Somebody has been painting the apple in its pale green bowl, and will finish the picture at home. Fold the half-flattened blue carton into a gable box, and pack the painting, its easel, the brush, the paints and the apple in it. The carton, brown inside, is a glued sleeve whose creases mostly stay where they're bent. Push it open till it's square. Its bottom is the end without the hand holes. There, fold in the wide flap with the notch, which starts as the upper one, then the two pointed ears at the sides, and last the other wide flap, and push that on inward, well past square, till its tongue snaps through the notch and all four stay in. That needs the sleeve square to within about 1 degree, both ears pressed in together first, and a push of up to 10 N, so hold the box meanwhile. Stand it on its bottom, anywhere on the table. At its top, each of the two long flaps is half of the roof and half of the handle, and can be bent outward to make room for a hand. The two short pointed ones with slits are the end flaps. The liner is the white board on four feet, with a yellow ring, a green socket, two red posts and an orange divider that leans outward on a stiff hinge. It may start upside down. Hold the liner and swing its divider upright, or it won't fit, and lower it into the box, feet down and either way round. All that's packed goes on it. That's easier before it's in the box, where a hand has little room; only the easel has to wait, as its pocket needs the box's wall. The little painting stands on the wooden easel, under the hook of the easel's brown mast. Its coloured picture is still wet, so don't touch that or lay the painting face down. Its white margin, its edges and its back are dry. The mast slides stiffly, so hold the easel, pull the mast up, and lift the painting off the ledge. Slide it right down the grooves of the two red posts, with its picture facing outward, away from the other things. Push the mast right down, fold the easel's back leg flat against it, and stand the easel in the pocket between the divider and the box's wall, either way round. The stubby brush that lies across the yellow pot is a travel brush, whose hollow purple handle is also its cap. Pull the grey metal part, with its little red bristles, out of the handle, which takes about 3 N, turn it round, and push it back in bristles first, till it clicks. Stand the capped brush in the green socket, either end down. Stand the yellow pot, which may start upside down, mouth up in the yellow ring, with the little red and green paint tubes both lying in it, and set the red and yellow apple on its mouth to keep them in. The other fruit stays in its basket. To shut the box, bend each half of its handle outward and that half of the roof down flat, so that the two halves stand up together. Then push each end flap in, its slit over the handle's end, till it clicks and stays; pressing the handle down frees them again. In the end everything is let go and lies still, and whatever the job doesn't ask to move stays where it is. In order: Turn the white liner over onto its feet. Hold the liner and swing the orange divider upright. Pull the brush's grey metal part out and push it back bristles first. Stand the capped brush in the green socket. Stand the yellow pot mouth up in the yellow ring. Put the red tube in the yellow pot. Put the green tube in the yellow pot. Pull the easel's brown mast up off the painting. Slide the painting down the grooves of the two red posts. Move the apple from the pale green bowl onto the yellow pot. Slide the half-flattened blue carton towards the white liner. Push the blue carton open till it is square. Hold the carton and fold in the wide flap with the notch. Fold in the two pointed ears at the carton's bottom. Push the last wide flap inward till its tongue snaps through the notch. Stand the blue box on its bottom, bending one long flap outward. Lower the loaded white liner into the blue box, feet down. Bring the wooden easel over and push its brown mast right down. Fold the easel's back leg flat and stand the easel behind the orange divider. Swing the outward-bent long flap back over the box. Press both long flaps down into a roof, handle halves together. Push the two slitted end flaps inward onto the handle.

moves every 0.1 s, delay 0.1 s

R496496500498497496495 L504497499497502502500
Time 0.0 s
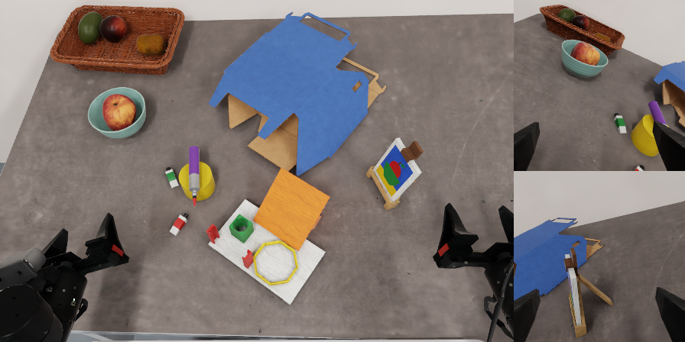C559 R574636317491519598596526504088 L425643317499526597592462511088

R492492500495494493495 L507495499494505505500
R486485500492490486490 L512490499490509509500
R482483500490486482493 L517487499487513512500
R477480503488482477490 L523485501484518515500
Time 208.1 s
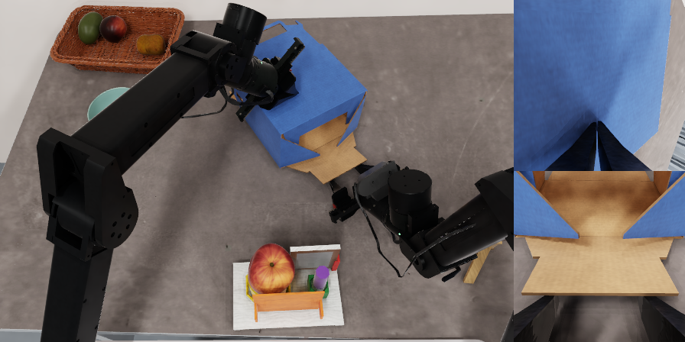C559 R534671355455547576586500551059 L511645382559573534565432534000

R496475510 L496515493495500504500
R495473512 L496515493495500503500
R494476513 L496516493495500503500
R492478517 L497515493495500503500
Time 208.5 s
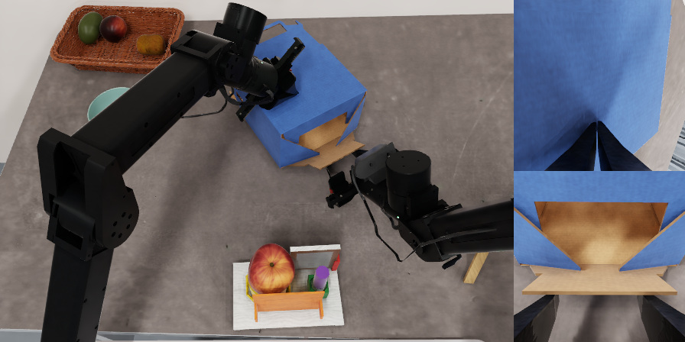C559 R532663358456548576586500550059 L511645382559573534565432534000

R489476522 L497515493495500504500
R487481525 L497515493495500504500
R486485527 L496516493495500503500
R489491523 L497516493495500503500
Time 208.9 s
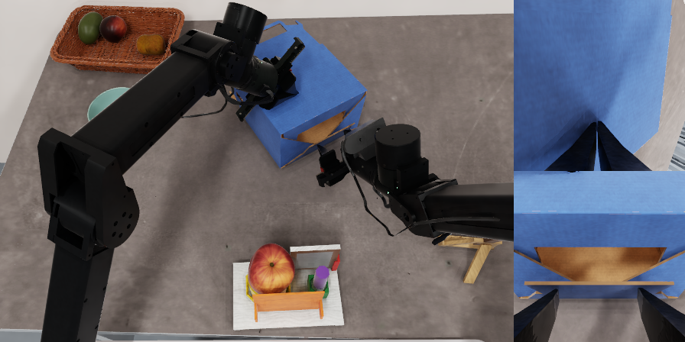C559 R527657367456548576586500550059 L511645382559573534565432534000

R491495519 L497515493495500503500
R493498516 L497515493495500503500
R493500516 L497516493495500503500
R493502515 L497515493495500503500
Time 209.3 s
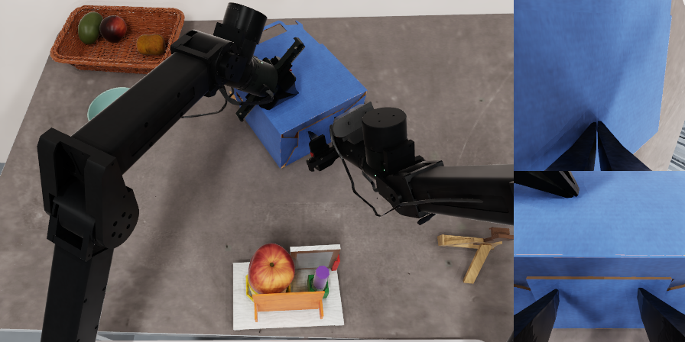C559 R524656372456548576586500550059 L511645382559573534565432534000

R493504515 L497515493495500503500
R496503510 L497516493495500503500
R499501505 L497516493495500503500
R500501502 L497515493495500503500
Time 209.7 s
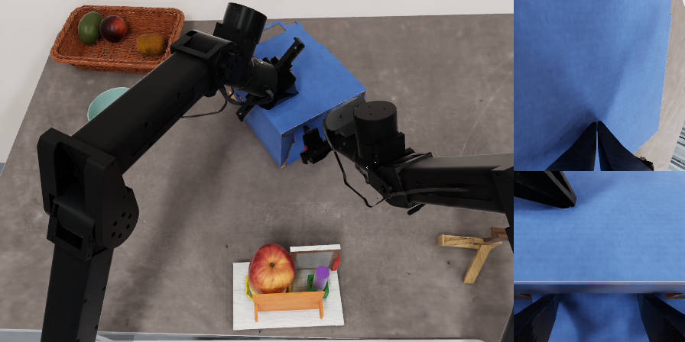C559 R522657376456547576586499550059 L511645382559573534565432534000

R500501502 L497515493495500503500
R507503490 L497515493495500503500
R514506478 L497515493495500503500
R516506475 L497515493495500504500
R510500486 L497515493495500503500
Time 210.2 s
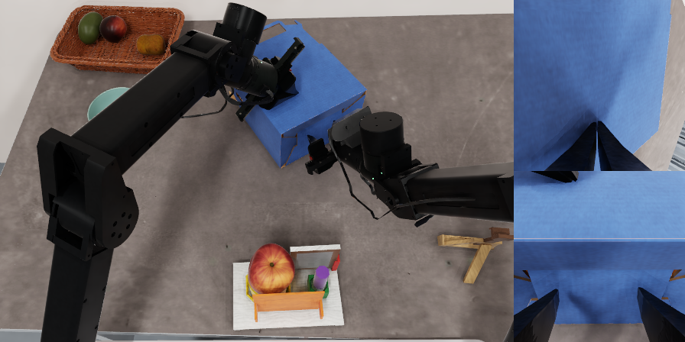C559 R526660369457549576587500550059 L511645382559573534565432534000

R508498489 L497516493495500503500
R508499487 L497515493495500503500
R509501487 L497515493495500503500
R507500490 L497516493495500503500
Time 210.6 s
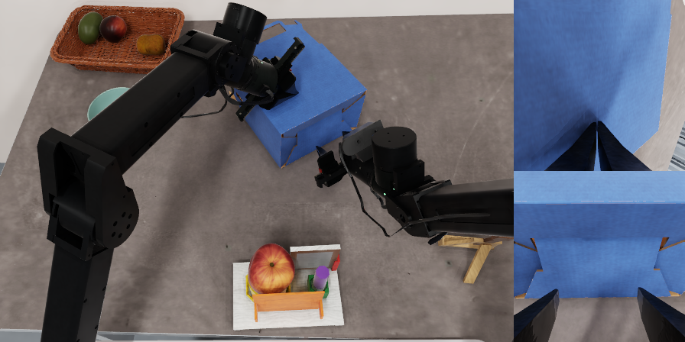C559 R529660364456548576587500550059 L511645382559573534565432534000

R506499493 L497515493495500503500
R505499494 L497515493495500503500
R504499494 L497515493495500503500
R504499494 L497515493495500503500
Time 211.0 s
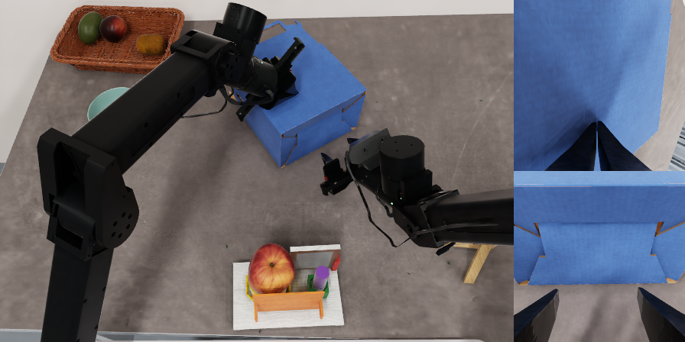C559 R530661361456548576587500549059 L511645382559573534565432534000

R504499494 L497516493495500503500
R504499495 L497515493495500503500
R503499498 L497515493495500503500
R502498500 L497515493495500503500
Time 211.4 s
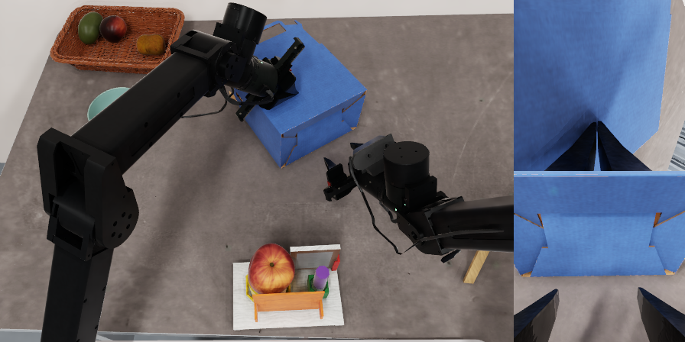C559 R531661359456548576587500549059 L511645382559573534565432534000

L497515493495500503500
L497515493495500503500
L497516493495500503500
L497515493495500503500
L497515493495500503500
L497516493495500504500
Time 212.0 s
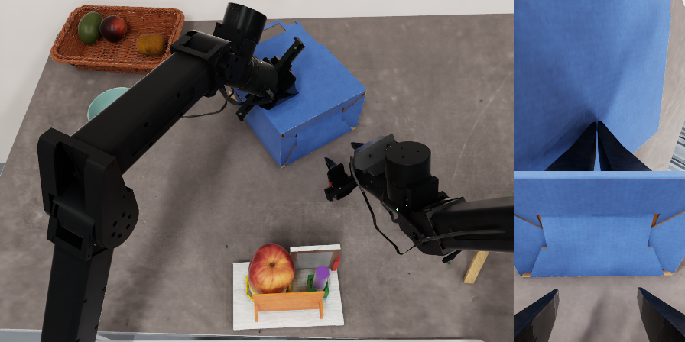C559 R532661359456547577587500549059 L511645382559573534565432534000

L497515493495500503500
L497515493495500503500
L497515493495500503500
L497515493495500503500
L497515493495500503500
R501495498 L497507493495500503500
R501490497 L497500493495500503500
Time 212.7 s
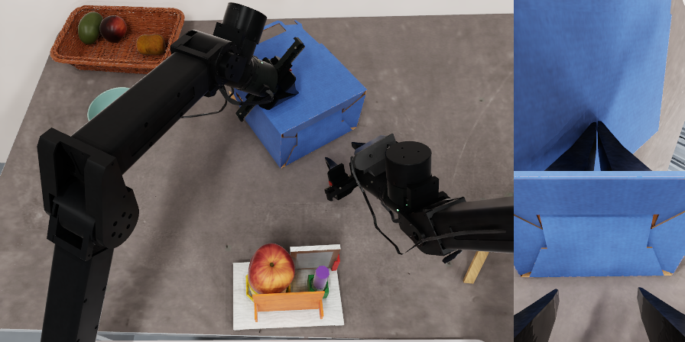C559 R532660359456547577587500549059 L511645382559574533565432534000

R504482491499498499500 L495487493496499503500
R507477485498495498500 L495473495497499501500
R511470474497487497500 L491452502503497493500
R514469465496480496500 L490431511509495485500
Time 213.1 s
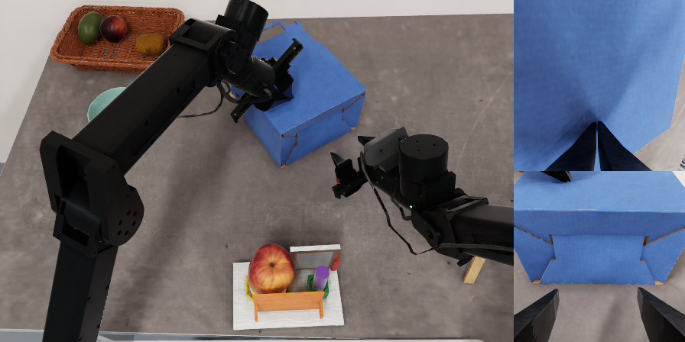C559 R535649354452546574584499555059 L507644378553580527569441542000

R515465457497475498500 L486419519516493477514
R515462453498473500500 L481420523519492474507
R512464456500475503500 L476436525522492470506
R510469460501478505500 L472447527525492468500
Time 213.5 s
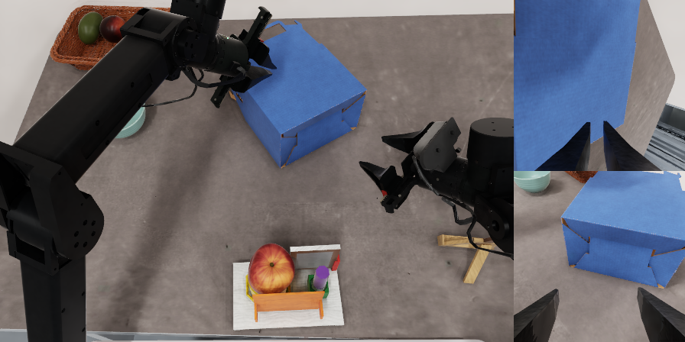C559 R541632340432545558564498577059 L497627384564563545548422541007

R507478468501484506500 L470470528528494467509
R504481475502488505500 L470486527531496469508
R501489486501493503500 L475501522530499474510
R499495494500496502500 L480507517528501479507
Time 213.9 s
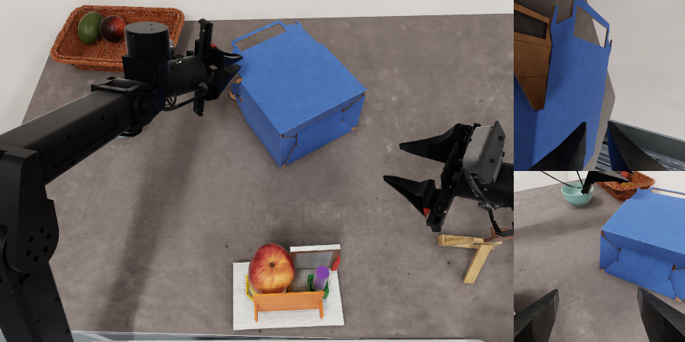C559 R544625332421539548552499586059 L483637393571530564516405527018

R498499498 L488505511524503485506
R499499498 L491502507521504489500
R499498498 L497493504519504491500
R499499499 L498489502516504493500
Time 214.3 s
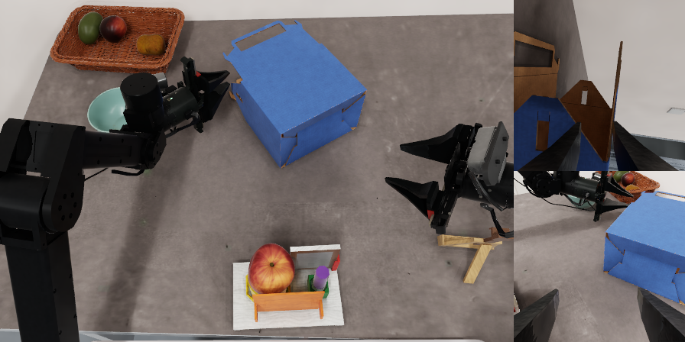C559 R544625331421539547551500586059 L477651397572512569503401514023

L501479500514504495500
L503472499512505497500
L504470498511505498500
L504471498510505498500
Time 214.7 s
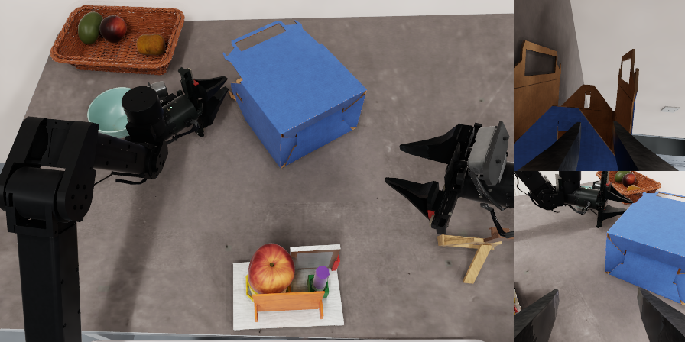C559 R544625331420539546550501586059 L476653398572508569501401510023

L504471499510504498500
L504471499510504498500
L503476499508503499500
L502485499505502499500
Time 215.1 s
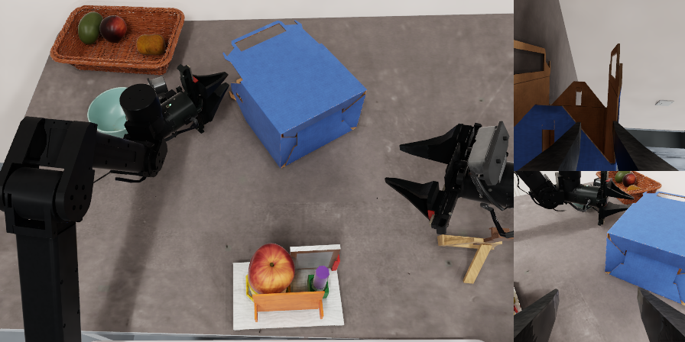C559 R544625331420539546550501586059 L477648397574502567500400504023

L500494500
L500498500
hold
hold
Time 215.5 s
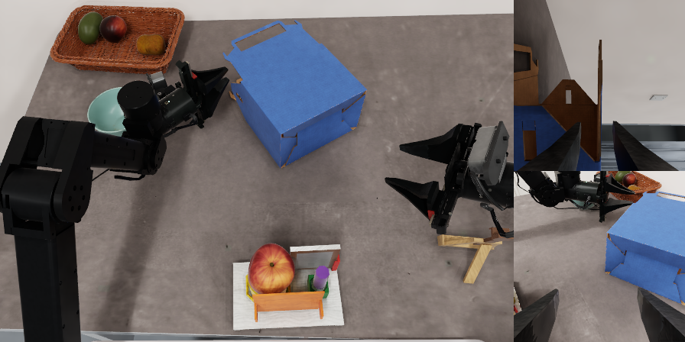C559 R544625331420539546550501586059 L477646397575501566499400502023

hold
L507499506
L513499510
L516502510
L511506506
L507505506499499501500
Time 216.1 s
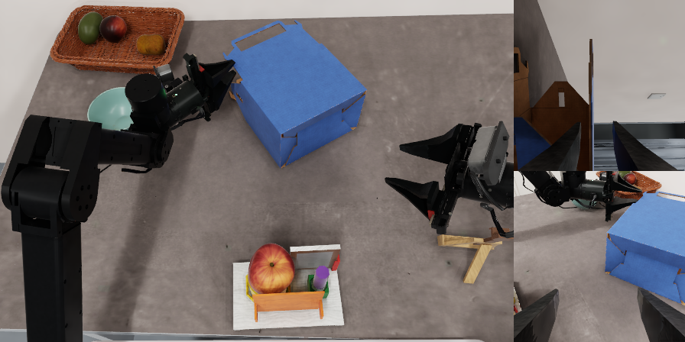C559 R544625331420539546550501586059 L482645400576500566499400501023

L506504507
L507504506
L507505505
L507504506
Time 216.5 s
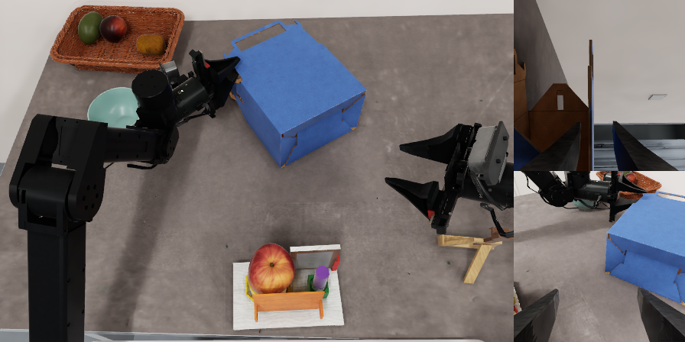C559 R544625331420539546550501586059 L484644402575499566499400500023

L507504506
L507505505
L504505503499499501477
L502506502499499501477
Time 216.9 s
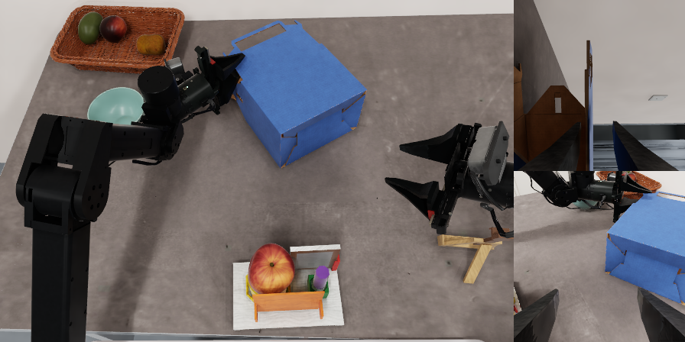C559 R544625331420539546550501586059 L486644404575500566499400500011

L501505501500499501489
L500504501
L501502501
L501502501
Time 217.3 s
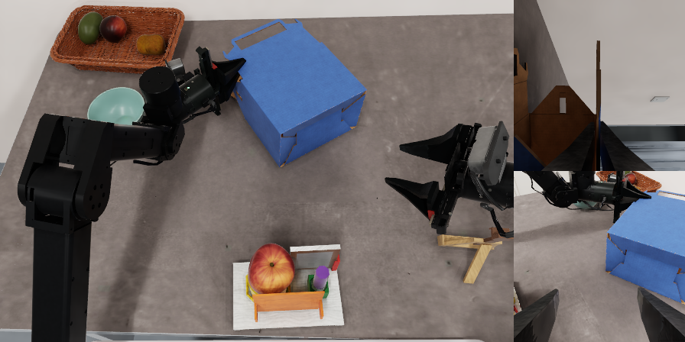C559 R544625331420539546550501586059 L486645404575500566500400501002

hold
hold
hold
hold
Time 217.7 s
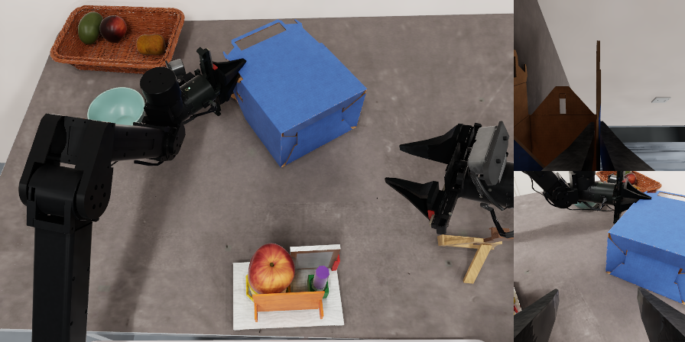C559 R544625331420539546550501586059 L486646405575500567500400500002

hold
L500497499507500504499
L500494499514500508499
L501492498518500510499
L501492498519500511499
L501492497519500511499
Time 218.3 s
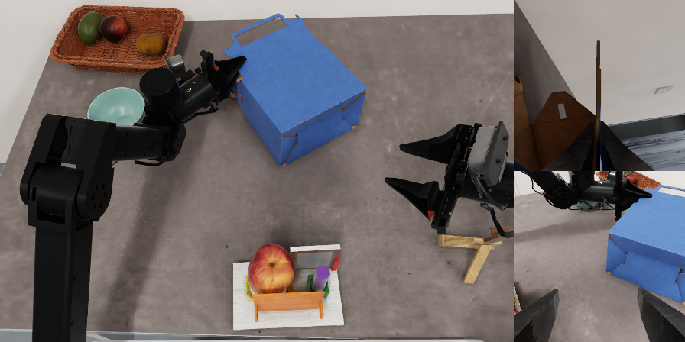C559 R544625331420539546550501586059 L486643404575496566511402482002

L501493497520500511499
L501493496520500511499
L502493496520500512499
L502493495520500512499
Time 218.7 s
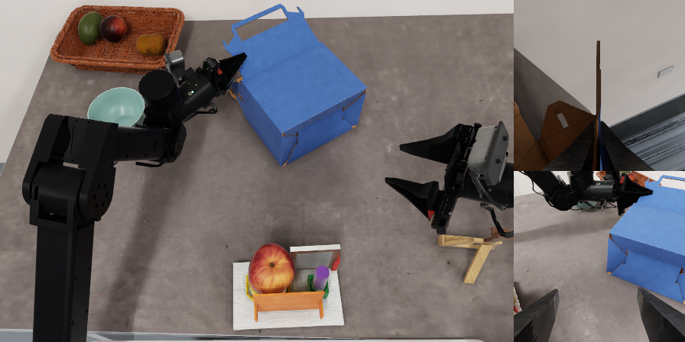C559 R544625331420539546550501586059 L487641404575490565524412459002

L502494495519500511499
L502494494519500511499
L503495494519500511499
L503495494520500512499
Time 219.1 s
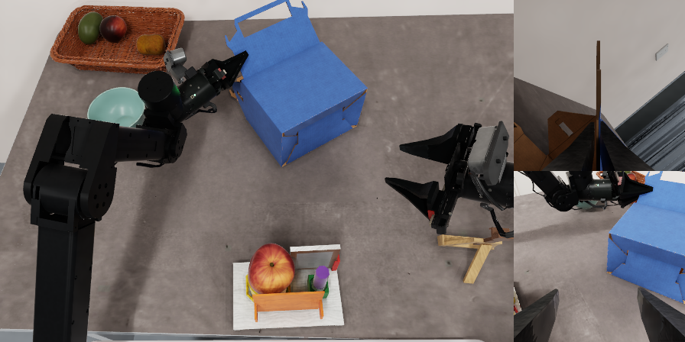C559 R544625331420539546550501586059 L488638402577485562535429439002

L503496494520500512499
L503497493519500512499
L503497493519500511499
L504497492519500511499
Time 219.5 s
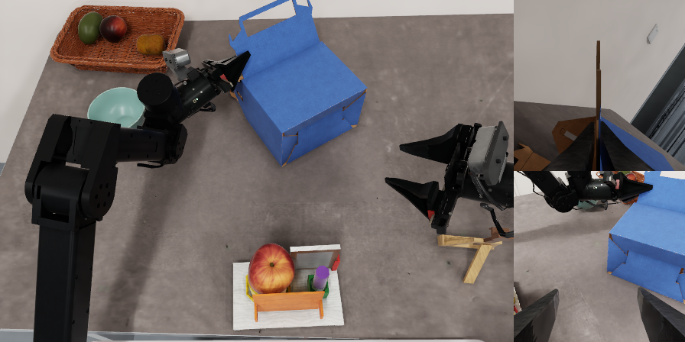C559 R544625331420539546550501586059 L489636400580482558544452424002

L504499492519500511499
L504499492519500512499
L503501493519500512499
L503501492518500512499
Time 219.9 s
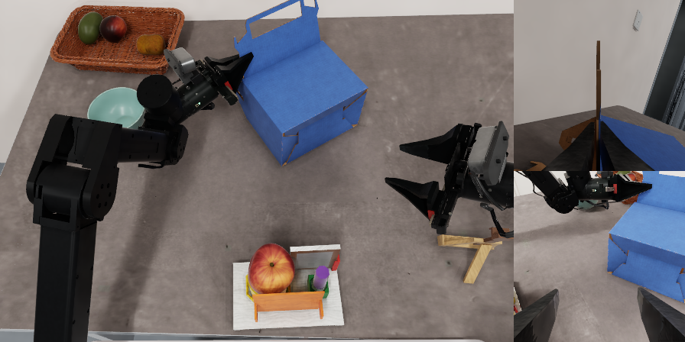C559 R544625331420539546550501586059 L491635398582480553549479416002

L503501492518500511499
L499489481518499512499
L495476471519499512498
L493469467520499512498
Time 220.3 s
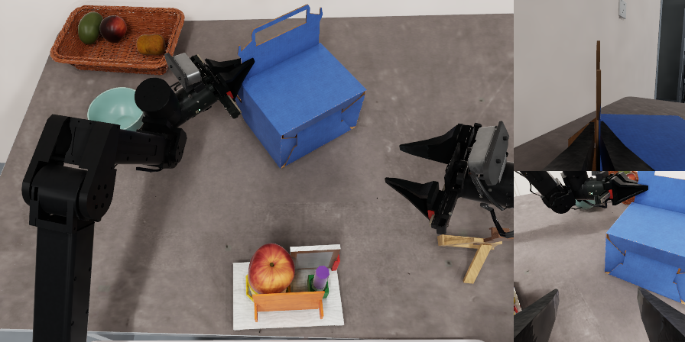C559 R544625331420539546550501586059 L491632391585480549551506414002

L492471468519498511499
L493480469518498511499
L493483468518498512498
L494488468518498512499
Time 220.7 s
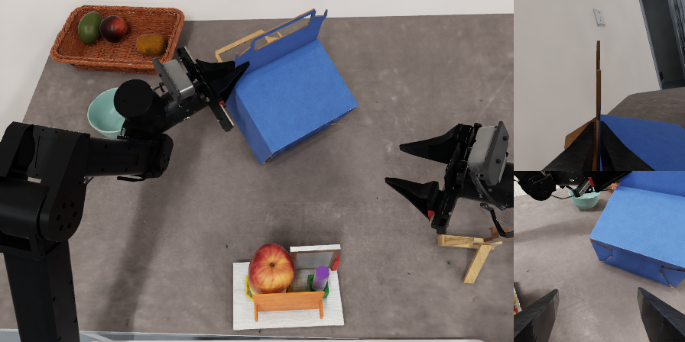C559 R544625331420539546550501586059 L489622378587481546549534420002

L494490468518498512499
L494494469517497512499
L495496468517497512499
L495499469517497512499
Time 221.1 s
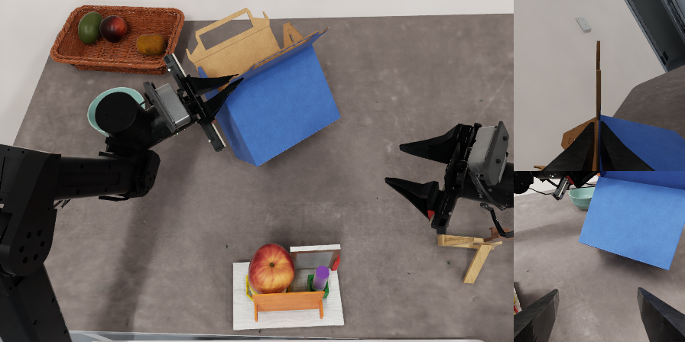C559 R544625331420539546550501586059 L487619366588483544545559433002

L496502469517498512499
L497505469517498513499
L497507469518498513499
L497510469518498513499
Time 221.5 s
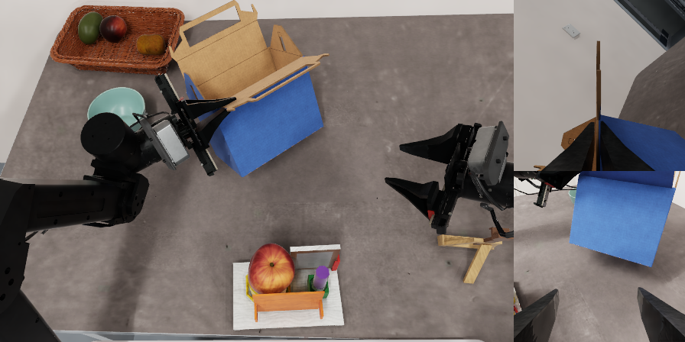C559 R544625331420539546550501586059 L485620355589487543535579450002

L497513470517498513499
L497515471517498513499
L496517472517498513499
L495519474517498512499
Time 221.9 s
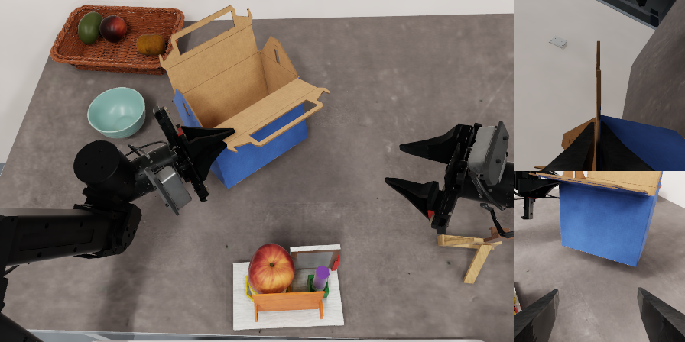C559 R544625331420539546550501586059 L484626343590493543521593470002

L495519478516498511499
L496513484512498508499
L496509488510498506499
L496509490509498506499
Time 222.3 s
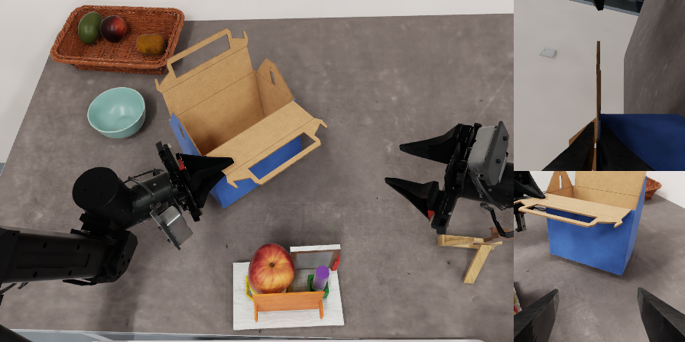C559 R544625331420539546550501586059 L483632336590497543510599486002

L497509490507498505499
L498507491506499504499
L498505493505499503498
L498505494504499503499
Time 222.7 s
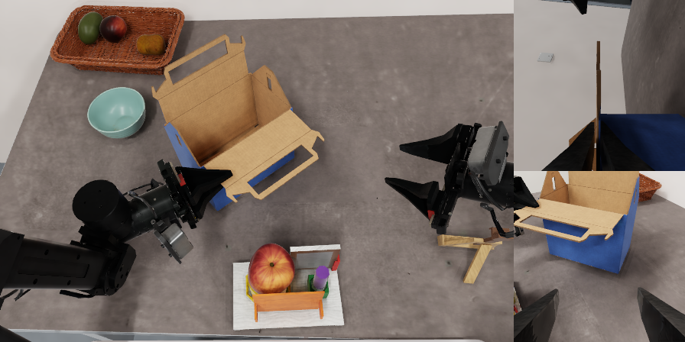C559 R544625331420539546550501586059 L482635333590498544504600495002

L498504495
L498504497
L499505499
L499506499
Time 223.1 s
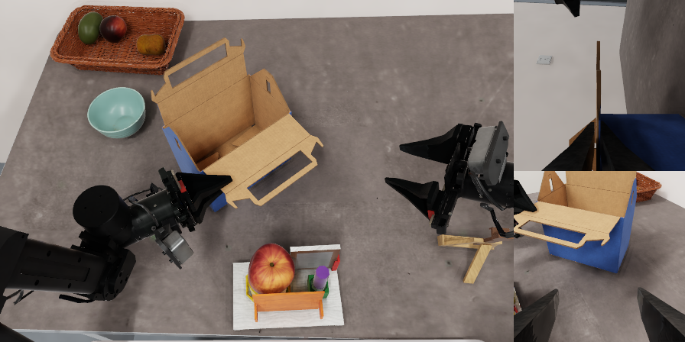C559 R544625331420539546550501586059 L482638333590499544502600497002

L499503499500500499521
L499500498499500499521
L498500498498500499514
L499502498
